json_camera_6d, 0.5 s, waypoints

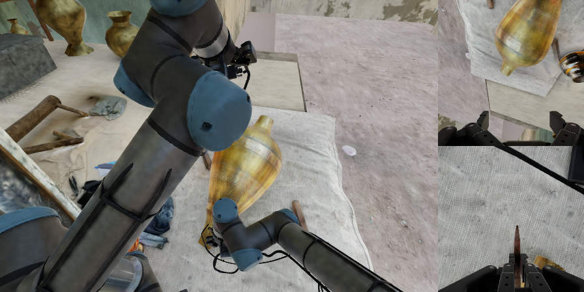R 15 408 815, -1 71 71, -100 4 -6, 11. L 30 -203 544, 28 0 96, -95 12 27, 88. Camera 981, 1 -71 -71
{"right": {"position": [0.015, 0.408, 0.815], "rotation": [0.072, 0.704, -0.706, -0.997, 0.043, -0.059], "gripper": 0.011}, "left": {"position": [0.030, -0.203, 0.544], "rotation": [0.120, 0.992, -0.033, -0.954, 0.125, 0.274], "gripper": 0.088}}

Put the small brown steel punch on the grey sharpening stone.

{"right": {"position": [0.009, 0.392, 0.799], "rotation": [0.072, 0.705, -0.705, -0.997, 0.043, -0.059], "gripper": 0.000}, "left": {"position": [0.030, -0.203, 0.544], "rotation": [0.120, 0.992, -0.033, -0.954, 0.124, 0.274], "gripper": 0.088}}
